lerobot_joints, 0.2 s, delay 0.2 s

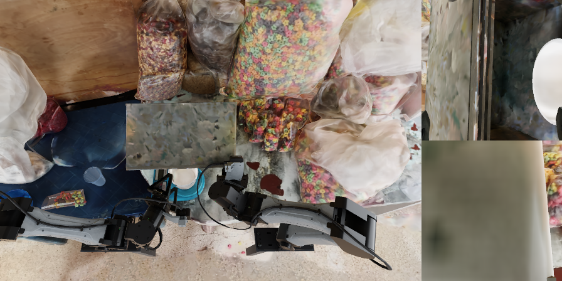R joints 68 71 30 0 61 36, 237 -109 149, 95 2 -32, 3 -100 2, 20. L joints -94 50 15 21 -70 71, 141 85 198, 91 -40 -8, -12 -7 -99, 97. Camera -96 -22 943, 47 -2 -88, 0 -100 2
{"right_j1.pos": 68.4, "right_j2.pos": 70.7, "right_j3.pos": 29.7, "right_j4.pos": -0.2, "right_j5.pos": 61.0, "right_j6.pos": 36.1, "right_grip.pos": 20, "left_j1.pos": -94.4, "left_j2.pos": 49.7, "left_j3.pos": 15.1, "left_j4.pos": 21.4, "left_j5.pos": -70.2, "left_j6.pos": 71.2, "left_grip.pos": 99}

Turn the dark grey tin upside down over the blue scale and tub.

{"right_j1.pos": 73.5, "right_j2.pos": 73.9, "right_j3.pos": 22.4, "right_j4.pos": 14.9, "right_j5.pos": 68.4, "right_j6.pos": 33.6, "right_grip.pos": 0, "left_j1.pos": -90.9, "left_j2.pos": 54.7, "left_j3.pos": 16.4, "left_j4.pos": 27.7, "left_j5.pos": -62.8, "left_j6.pos": 91.7, "left_grip.pos": 100}
